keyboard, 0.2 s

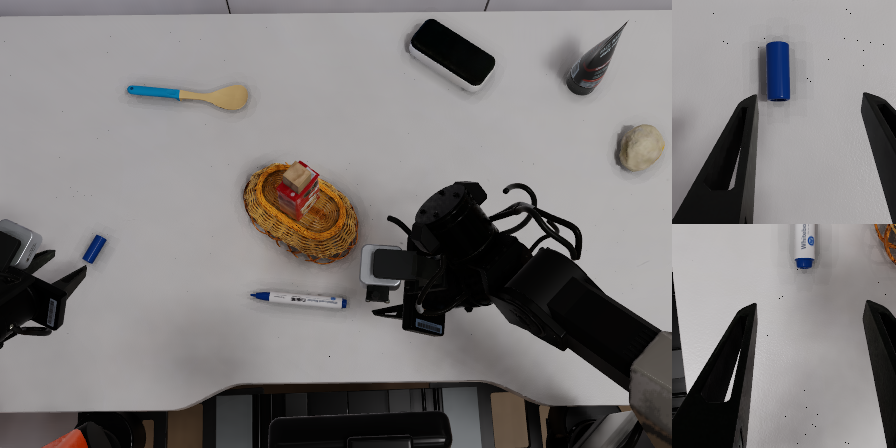R 55 785 158, -60 80 6, 9 0 100, 44. L -339 814 199, 30 71 64, 91 0 -42, 44. Camera 909, 0 96 30, 100 0 0

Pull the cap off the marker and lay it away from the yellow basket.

-
